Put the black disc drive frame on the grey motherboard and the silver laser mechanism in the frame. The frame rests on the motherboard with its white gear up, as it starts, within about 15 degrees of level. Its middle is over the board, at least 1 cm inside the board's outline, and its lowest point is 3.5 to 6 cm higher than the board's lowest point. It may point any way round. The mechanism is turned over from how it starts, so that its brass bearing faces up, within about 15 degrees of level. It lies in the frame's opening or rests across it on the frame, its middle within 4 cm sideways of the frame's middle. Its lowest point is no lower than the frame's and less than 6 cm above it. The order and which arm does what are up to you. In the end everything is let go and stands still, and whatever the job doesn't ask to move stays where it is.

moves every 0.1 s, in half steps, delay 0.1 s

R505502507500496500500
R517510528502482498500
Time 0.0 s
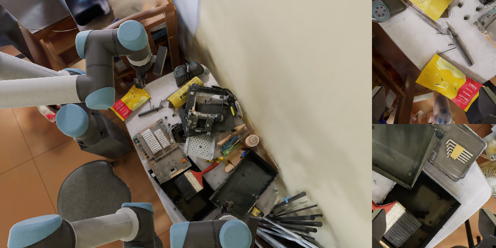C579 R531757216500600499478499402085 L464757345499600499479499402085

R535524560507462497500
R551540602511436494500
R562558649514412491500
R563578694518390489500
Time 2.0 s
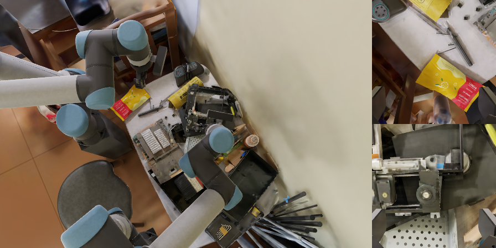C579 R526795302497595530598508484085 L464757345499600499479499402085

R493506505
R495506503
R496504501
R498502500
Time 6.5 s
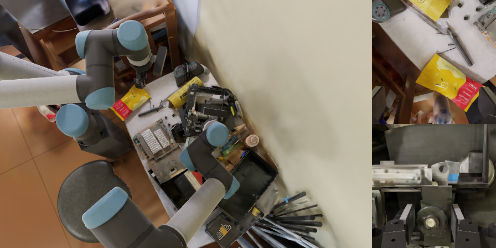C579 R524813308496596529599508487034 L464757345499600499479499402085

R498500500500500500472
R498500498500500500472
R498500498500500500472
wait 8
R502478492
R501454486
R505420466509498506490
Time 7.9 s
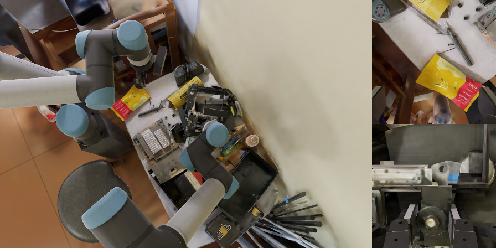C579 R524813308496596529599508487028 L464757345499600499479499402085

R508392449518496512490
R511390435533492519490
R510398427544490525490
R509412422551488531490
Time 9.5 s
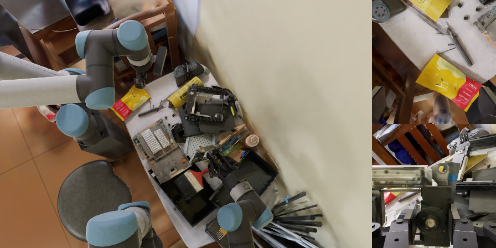C579 R525778274449538577582549530028 L464757345499600499479499402085

R516426420557490534490
R516434428551490529490
R514442438544492525490
R513458456531496516490
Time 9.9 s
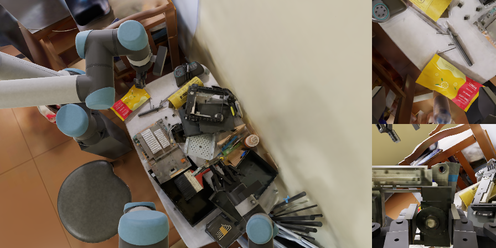C579 R526770265441512580573551546028 L464757345499600499479499402085

R510472469520498510490
R509484484511500506490
R508492489505500503490
R507496495
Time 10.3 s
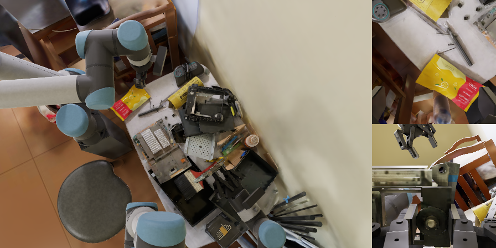C579 R527767261439501579569550552028 L464757345499600499479499402085

R507496495
R505498497
R504498499
hold
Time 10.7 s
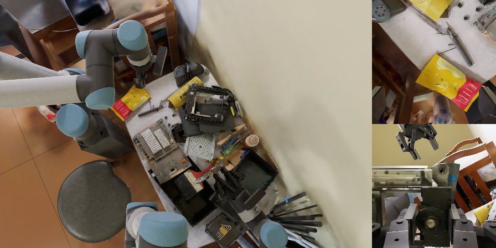C579 R528766260439499579568550553028 L464757345499600499479499402085

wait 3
L502502500500502500500
L511506498500508500500
L523514496500520500500
L540522496500532500500
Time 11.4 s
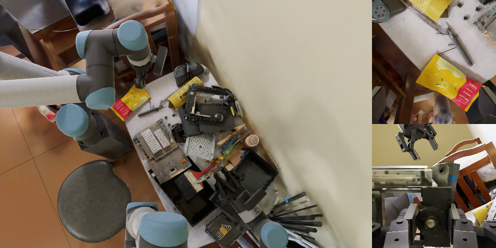C579 R528766260439500579569550553028 L464757345499600499479499402085

L555532492500546500500
L569542489502558500500
L580552485502568500500
L591562481502578500500
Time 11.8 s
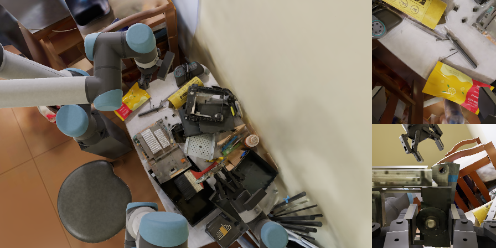C579 R528766260439500580569550553028 L470760344499600500462499407085

L598570477502586500500
L601578473502594500500
L604586470502598500500
L602590467502600500500
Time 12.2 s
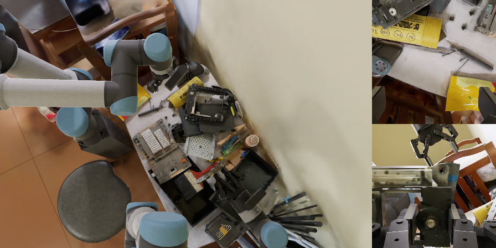C579 R528766260439500579569550553028 L479767342499600501437500423085

L599594465502600502500
L595594464502600502500
L587594462502596502500
L581592463502592502500
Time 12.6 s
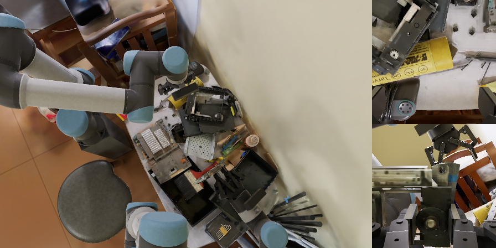C579 R528766260439500579569550553028 L491778338498600502411499455085

L570586465502584502500
L562580467500576502500
L551570471500564502500
L540556475500552500500
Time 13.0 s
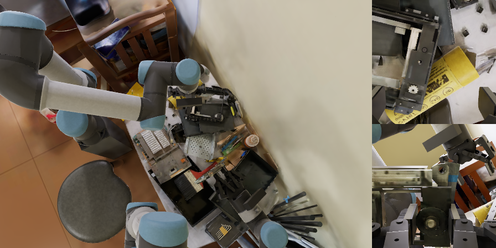C579 R528766260439500579569550553028 L501790334498600503400498494085

L528542481500538500500
L519526487500524500500
L512516492500514500500
L507508495500508500500
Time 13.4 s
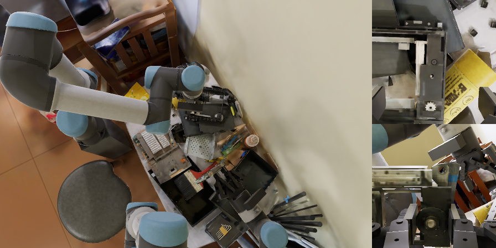C579 R528766260439500579569550553028 L505795332498600503401498511085

L505504497
L502502498
hold
hold
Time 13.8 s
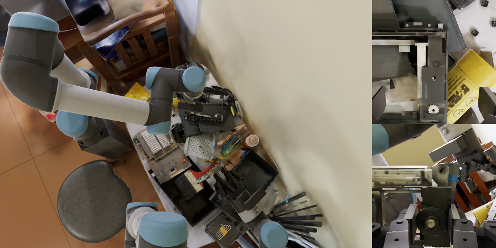C579 R528766260439500579569550553028 L506796331498600503401498514085

hold
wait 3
L500512502500500500466
L500524502498500500466
L498536502496498501466
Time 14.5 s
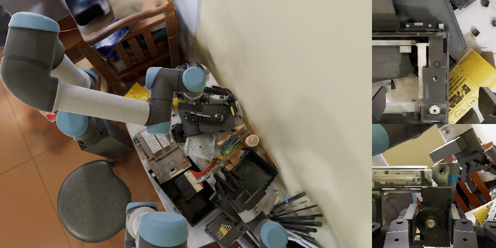C579 R528766260439500579569550553028 L506796331499600503401498515085

L498540502
L497544504496498501480
L497546504496498501494
L497548504
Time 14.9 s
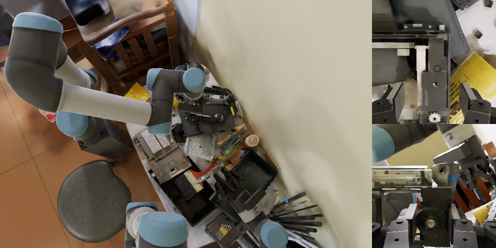C579 R528766260439500579569550553028 L506801331498600502401498514051

L497550504494498501500
L497550504
L498550502
L498542502
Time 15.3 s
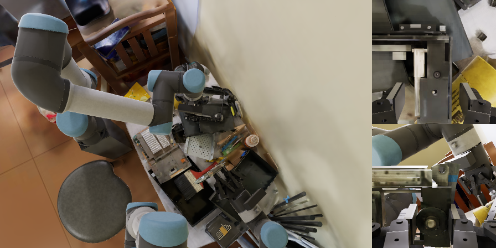C579 R528766260439500579569550553028 L506807331498600500401498514051

L498540502
L498538502
L498528502
L498520502
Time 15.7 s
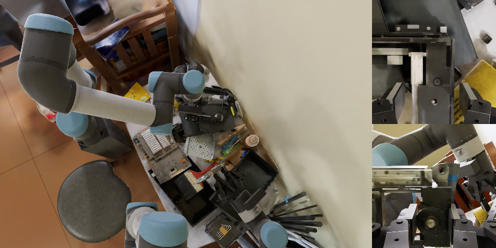C579 R528766260439500579569550553028 L505811331498600499401498514051

L498512502500500500460
L498506502500500500460
L500502502500500500460
hold
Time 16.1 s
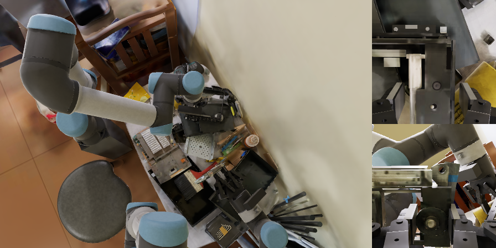C579 R528766260439500579569550553028 L505814331498600499401498514044

L500500502500500500462
L500500502500500500462
L500500502500500500462
hold
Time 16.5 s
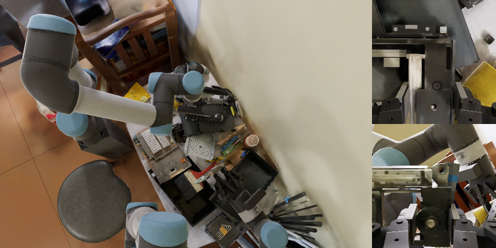C579 R528766260439500579569550553028 L505814331498600499401498514038

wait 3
L500484500
L500468500
L500438500
L502412498
L502402498
L504400499
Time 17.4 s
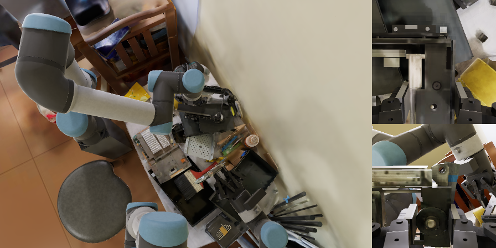C579 R528766260439500579569550553028 L505810332497600499401497514038

L504422499
L504446499
L504466499
L504478499
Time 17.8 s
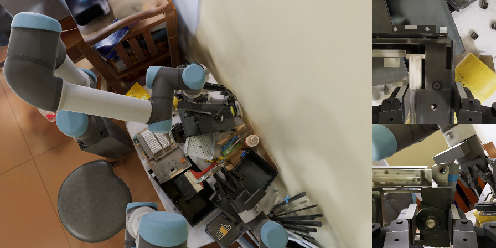C579 R528766260439500579569550553028 L505800332497600499401497514038

L504486499
L504488499
L504490499
L502494498
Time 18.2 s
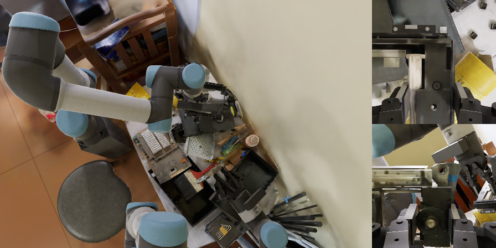C579 R528766260439500579569550553028 L505798332497600499401497514038

hold
hold
hold
hold
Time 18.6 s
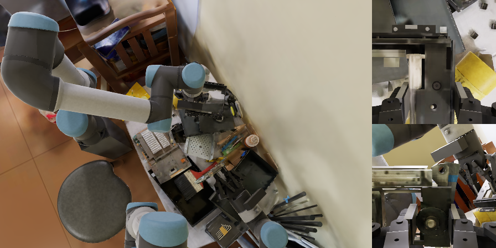C579 R528766260439500579569550553028 L505797332498600499401498514038

hold
L499502496
L499504485500496500490
L496504469500492498490
L492506447500488498490
L487508424500484498490
L481510402501480496490
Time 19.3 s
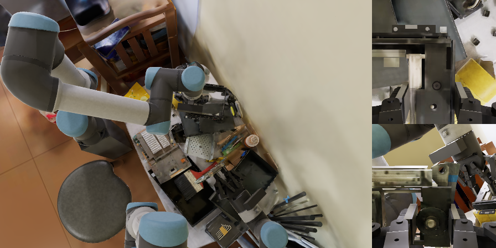C579 R528766260439500579569550553028 L505797328499600499401499511038

L472512384499474496490
L464514371499470494490
L454514360499466494490
L446516353497464493490
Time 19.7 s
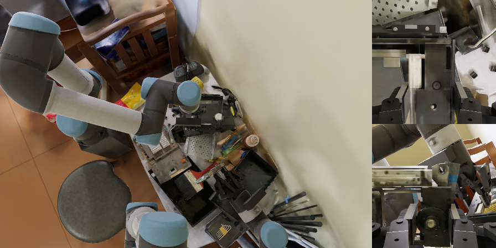C579 R528766260439500579569550553028 L503798317501600499400501503038

L436518349497462493490
L428520349495460495490
L419522351495460495490
L412524358493460495490
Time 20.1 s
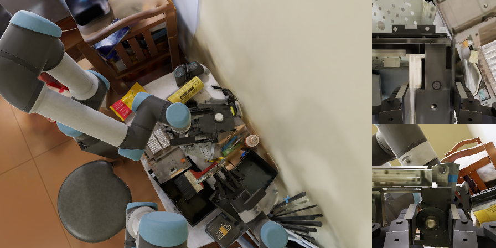C579 R528766260439500579569550553028 L497800299504600498401504488038

L406526365493460496490
L402526377491460496490
L402526387490462498490
L404526399490462498490
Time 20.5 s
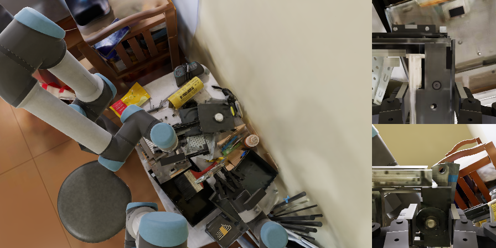C579 R528766260439500579569550553028 L487802282506600496404505471038

L407526412490466498490
L413524424492468500490
L423522438492472500490
L432520450494476501490
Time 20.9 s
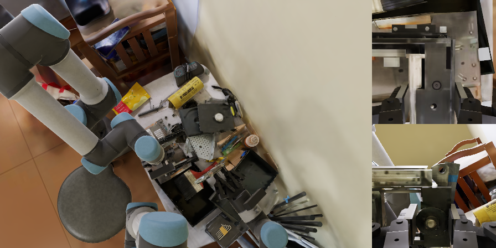C579 R528766260439500579569550553028 L474805268508599493411504455038

L446516463494480501490
L460512474496486501490
L474510485498492502490
L485506493
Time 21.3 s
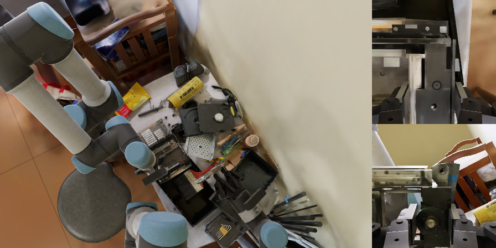C579 R528766260439500579569550553028 L468807263509599491415503447038

L490506498
L494504501
L496504501
L498504502
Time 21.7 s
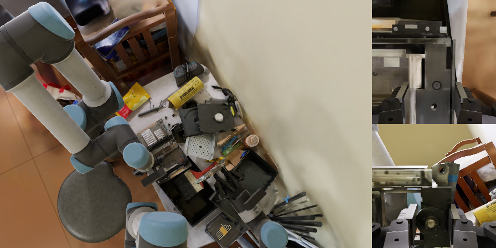C579 R528766260439500579569550553028 L466807262509599490416502446038

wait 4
L500502502
L500504502
L500504502
L500506500
L500506500
L500506500
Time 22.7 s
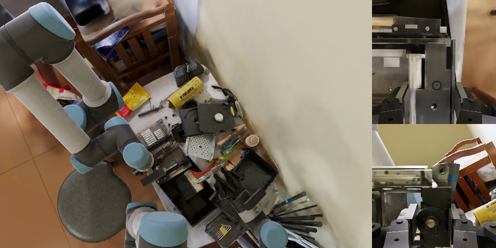C579 R528766260439500579569550553028 L466808262508599490416502447038

L500506500
L500506500
L500506500
L500506500
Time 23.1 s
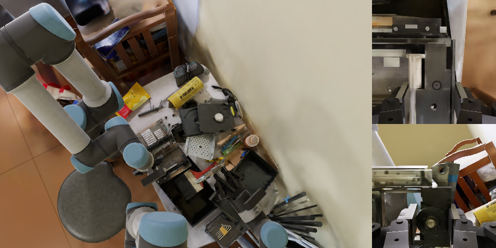C579 R528766260439500579569550553028 L466809262508599490416502447038

L500508500
L500506500
L500508500
L500508500
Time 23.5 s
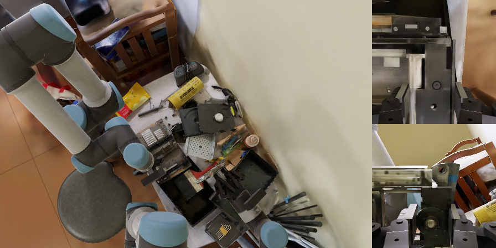C579 R528766260439500579569550553028 L466810262508599490416502447038

L500506500
L500506500
L500506500
L500506500
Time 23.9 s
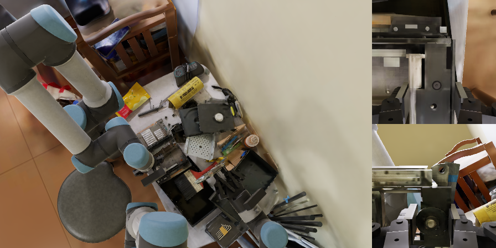C579 R528766260439500579569550553028 L466811262508599490416502447038

L500508500
L500508500
L500508500
L500500500
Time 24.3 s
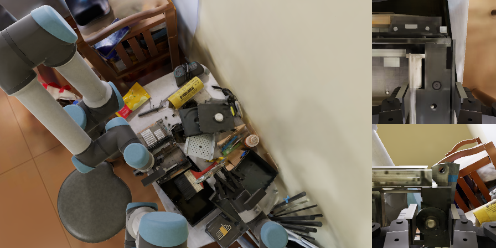C579 R528766260439500579569550553028 L466812262509599490416502447038

L500500500
hold
hold
L500498500500500500517
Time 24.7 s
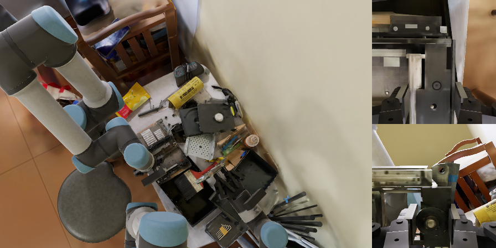C579 R528766260439500579569550553028 L466812262509599490416502447038

L500498500500500500517
L500498500500500500517
L500498500500500500517
L500498500500500500513
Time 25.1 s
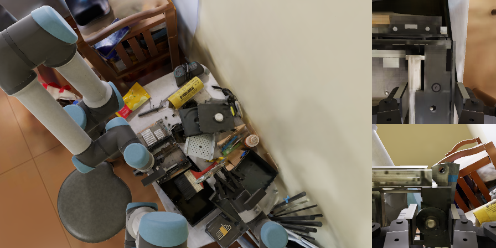C579 R528766260439500579569550553028 L466812262508599490416502447048

hold
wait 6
L500476498
L500450498
L515422497487496495500
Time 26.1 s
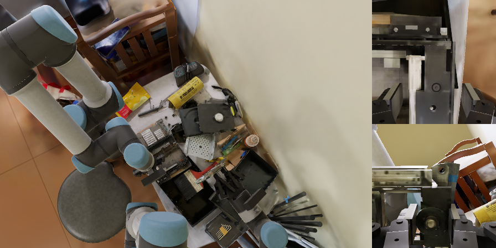C579 R528766260439500579569550553028 L466811262508599490416502447055

L527402497475492493500
L542404496461488490500
L552410496452484486500
L560420496444482485500
